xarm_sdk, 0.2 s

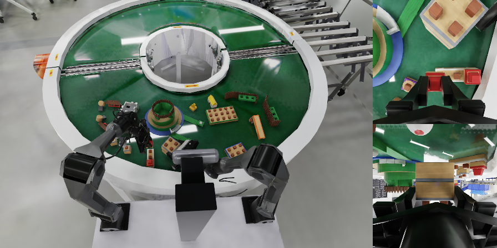R 259 47 87, 61 70 -36, -76 65 -2, 63. L 295 165 89, 8 -26 -96, -100 -3 -8, 19. Camera -181 28 920, 57 -4 -82, -5 -100 1
right.set_servo_cartesian([258.5, 46.8, 87.2, -176.7, 68.7, -127.3])
right.set_gripper_position(630)
left.set_servo_cartesian([294.8, 164.6, 89.2, -175.5, -14.9, -89.5])
left.set_gripper_position(192)

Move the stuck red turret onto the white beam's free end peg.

right.set_servo_cartesian([260.2, 46.7, 85.0, -179.5, 69.9, -131.0])
right.set_gripper_position(220)
left.set_servo_cartesian([281.4, 167.6, 70.3, -180.2, -14.4, -87.7])
left.set_gripper_position(0)
